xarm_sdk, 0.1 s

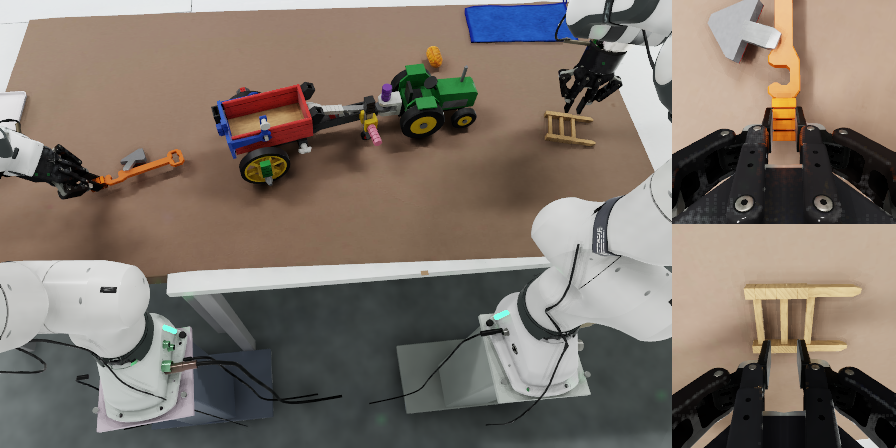R 454 -583 74, -18 4 -98, -24 -97 0, 25. L 327 520 42, 16 -44 -88, -93 -36 1, 21. Camera -235 17 914, 44 -3 -90, -6 -100 0
right.set_servo_cartesian([454.4, -583.1, 74.0, 179.8, 10.3, -13.8])
right.set_gripper_position(244)
left.set_servo_cartesian([327.0, 520.3, 42.0, 179.1, -28.0, -68.2])
left.set_gripper_position(201)

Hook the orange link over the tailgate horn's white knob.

right.set_servo_cartesian([454.5, -583.1, 73.9, 179.7, 10.3, -13.8])
right.set_gripper_position(250)
left.set_servo_cartesian([318.3, 492.0, 101.7, 173.0, -25.6, -61.2])
left.set_gripper_position(4)
